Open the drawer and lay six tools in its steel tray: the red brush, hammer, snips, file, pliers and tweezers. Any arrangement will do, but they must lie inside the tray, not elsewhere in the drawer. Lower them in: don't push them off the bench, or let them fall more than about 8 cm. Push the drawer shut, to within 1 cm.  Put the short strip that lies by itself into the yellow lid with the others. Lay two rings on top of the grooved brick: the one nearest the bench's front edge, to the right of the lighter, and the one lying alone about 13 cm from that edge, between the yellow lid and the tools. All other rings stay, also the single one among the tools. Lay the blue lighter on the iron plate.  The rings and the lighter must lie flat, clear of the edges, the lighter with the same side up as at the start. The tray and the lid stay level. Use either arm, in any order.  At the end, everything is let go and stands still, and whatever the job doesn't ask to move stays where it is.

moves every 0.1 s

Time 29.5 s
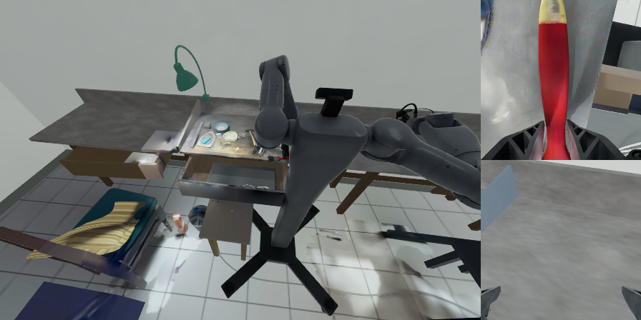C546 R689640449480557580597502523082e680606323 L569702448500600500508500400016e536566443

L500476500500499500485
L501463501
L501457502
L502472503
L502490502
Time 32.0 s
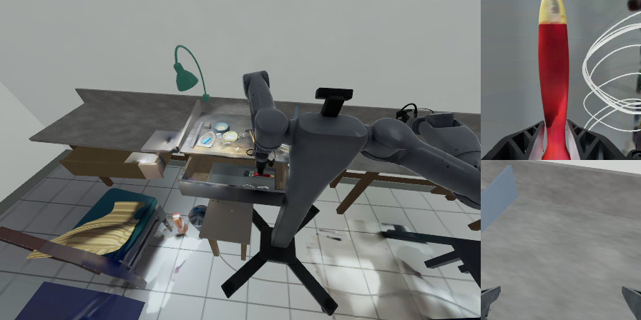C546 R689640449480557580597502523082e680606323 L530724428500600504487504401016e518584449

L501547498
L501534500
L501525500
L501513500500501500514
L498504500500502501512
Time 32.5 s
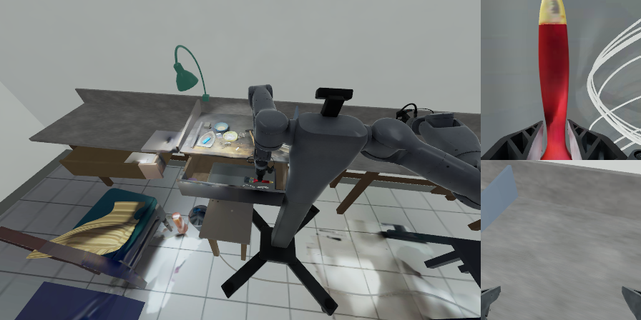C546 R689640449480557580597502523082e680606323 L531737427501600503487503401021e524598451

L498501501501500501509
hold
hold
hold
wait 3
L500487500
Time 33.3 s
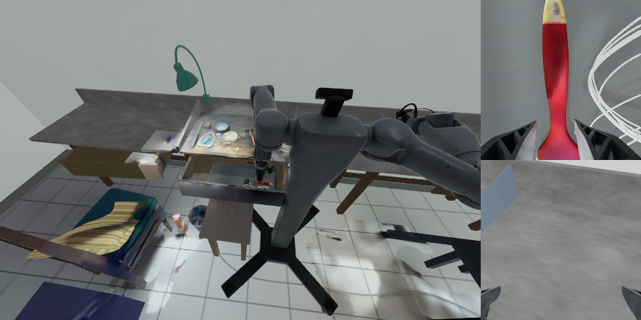C546 R689640449480557580597502523082e680606323 L531736427500600504487504401026e526596451

L500475500
L500458500
L499446500
L499437499500491499500
L499433500500481499500
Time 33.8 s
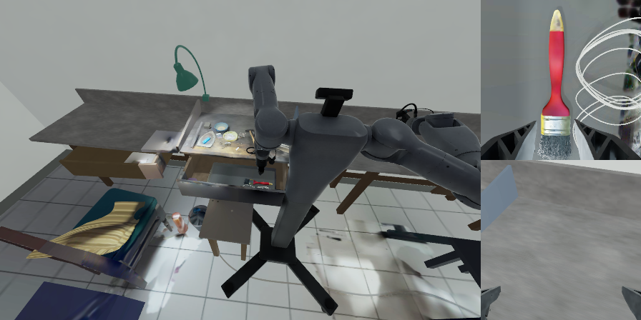C546 R689640449480557580597502523082e680606323 L530712426500600503496503400026e522574446

L494436509500475499493
L488439520500474499493
L475458538501473499500
L466476551502472499500
L459490557502471500500
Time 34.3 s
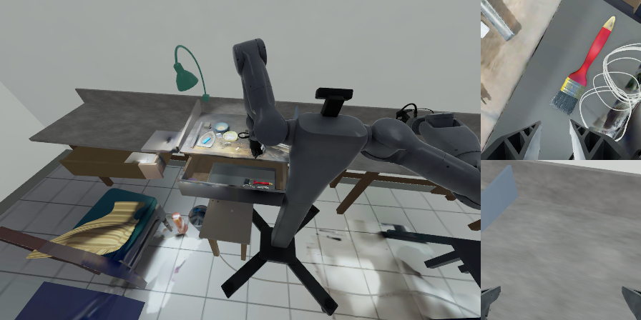C546 R689640449480557580597502523082e680606323 L519691440500600500544500410020e508550430

L459495557501472500500
L458497555500472500500
L457497554500472500500
L461505549500476500500
L465513545500480500500
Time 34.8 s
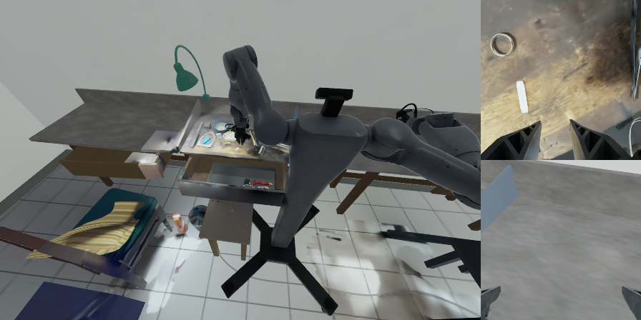C546 R689640449480557580597502523082e680606323 L498691467500600500580500440020e500556431

L479520526500489500500
L492524511
L500516501
L501505500
hold
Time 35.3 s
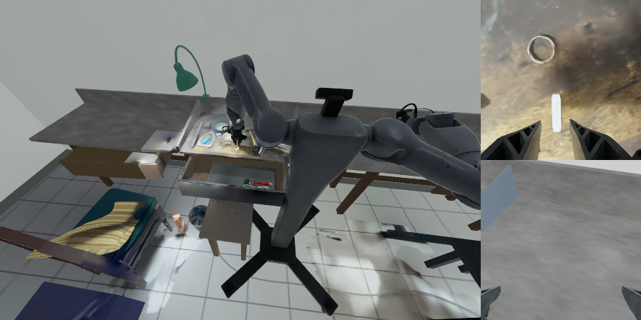C546 R689640449480557580597502523082e680606323 L494698471500600500584500445020e498565436

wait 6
L500509501
L500518501
L500517498
L500512498
L500506500500500500480
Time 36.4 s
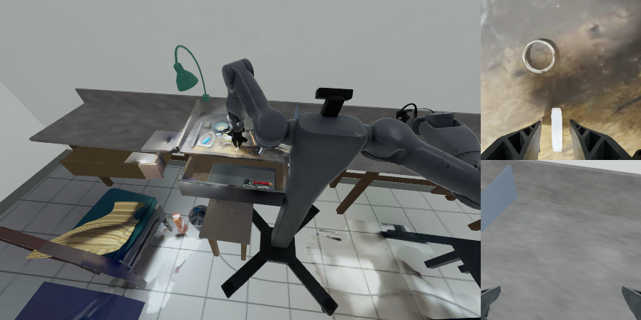C546 R689640449480557580597502523082e680606323 L495704472500600501584501445013e498569438

L500503499499500500480
L501502498499500500493
L501502497499500500495
L501493497500500500495
L501483498500500500495
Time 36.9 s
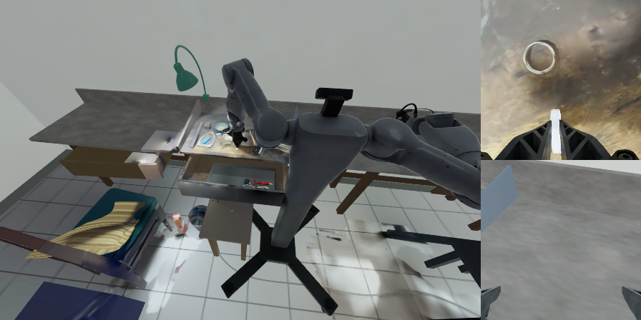C546 R689640449480557580597502523082e680606323 L495702472500600501584500446005e498568437

L499473499
L499469499
L499480499
L500493499
L499500496
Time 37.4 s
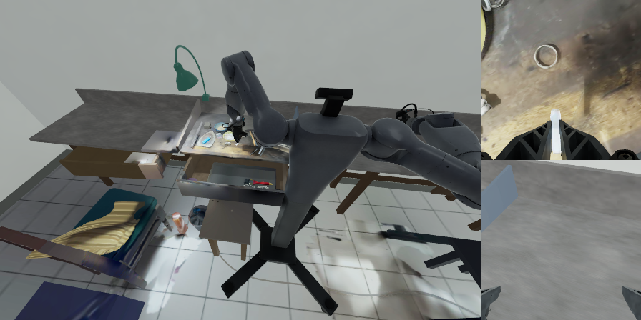C546 R689640449480557580597502523082e680606323 L495693473500600501584501446005e498561434

L499500497
L499500497
L499500497
L499500497
L499501498
L500501497
L500500498
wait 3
L494500513500500499495
L488500527502500498495
L481501545504500498495
L478502553505500497495
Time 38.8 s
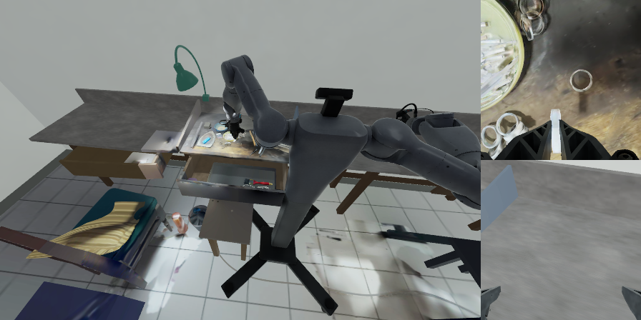C546 R689640449480557580597502523082e680606323 L490693485503600503584499445005e497567436

L475503557505499498495
L475505556505499498495
L482514538503500499495
L489523519
L496522506
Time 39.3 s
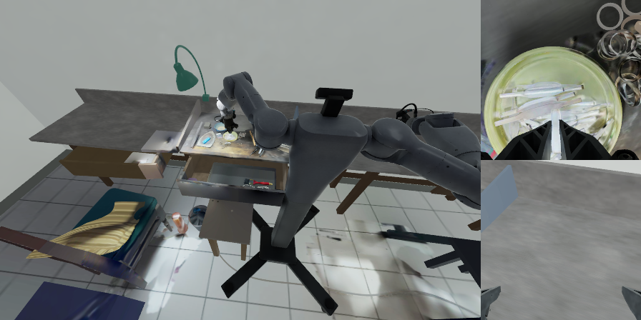C546 R689640449480557580597502523082e680606323 L481698504505600508584500446005e498583443

L499516502
L501508501501500500514
L501502501501500500512
L502500500500500499508
hold
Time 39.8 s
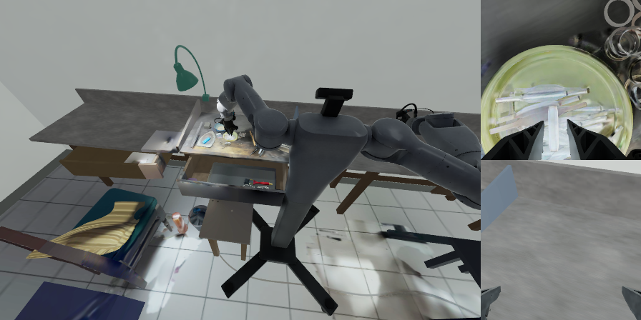C546 R689640449480557580597502523082e680606323 L481701504506599509584500446016e498585443

hold
hold
hold
L500488501501497500511
L500476501501493500510
L517470505503483500496
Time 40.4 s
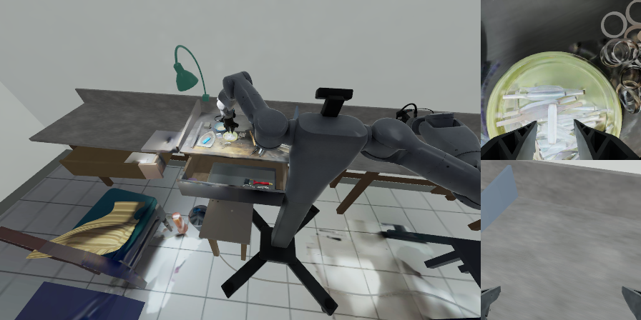C546 R689640449480557580597502523082e680606323 L482695505504599511589501454024e498581442

L535471508504475500493
L558482511504473498500
L568493515505472498500
L568502511503473498500
L564504511503474499500
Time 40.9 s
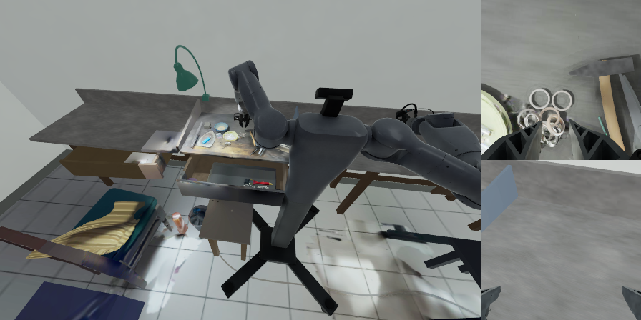C546 R689640449480557580597502523082e680606323 L510689512498598520600500507019e504573442

L544513506502486500500
L527520501e499520507
L508515499e490517503
L504505500
hold
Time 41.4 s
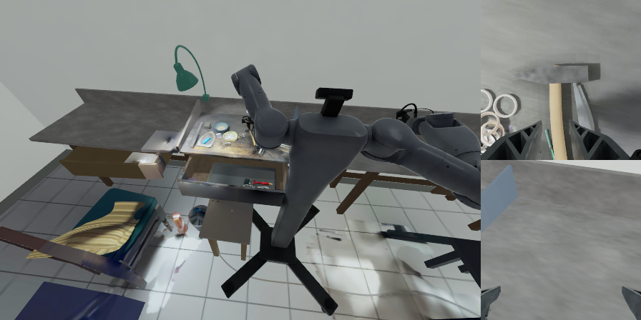C546 R689640449480557580597502523082e680606323 L520695513497598521599500514019e507578445

hold
hold
L498511500500501500500
L499522500500504500500
L499522499
L500516499e492517501
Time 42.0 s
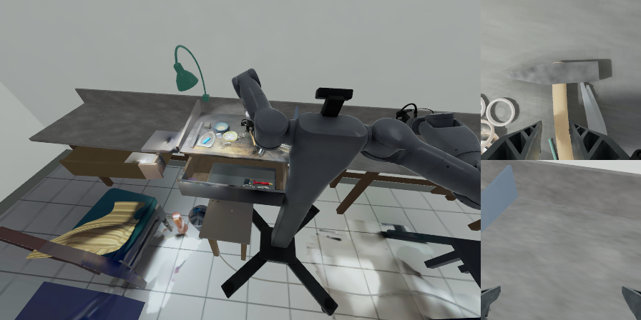C546 R689640449480557580597502523082e680606323 L519701513497598521599501510019e507582446

L501508500500500500481e489512499
L501504499499499499481
L500501500500499500490
L500501499500500500490
L500489499500500500490
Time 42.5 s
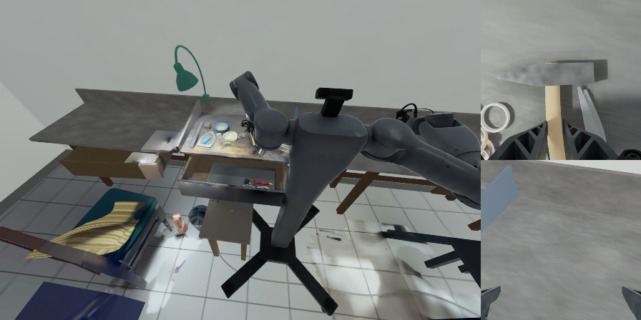C546 R689640449480557580597502523082e680606323 L520702513497598521599500511011e504584446

L500476499
L500463501
L499457500e483479487
L499472501e485489491
L503490502
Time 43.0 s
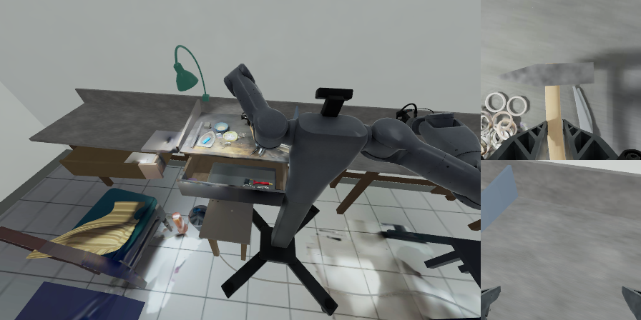C546 R689640449480557580597502523082e680606323 L519688513497598521599500512011e499576442

hold
hold
hold
L495500484500512500490
L490500469500523501490
L482500450500532501490
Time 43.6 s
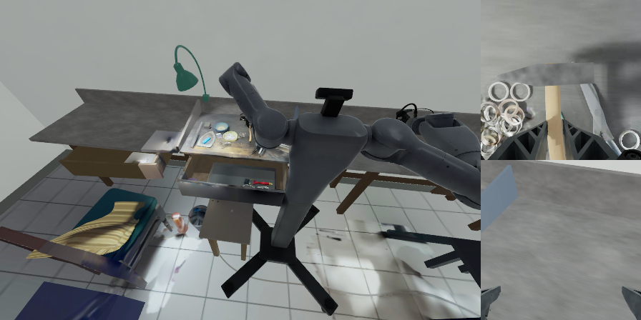C546 R689640449480557580597502523082e680606323 L517688505501597522599502486011e493574437

L480500442501539501490
L488500460500523500490
L488499461500524500490
L492498474501521500490
L486502457500525500490
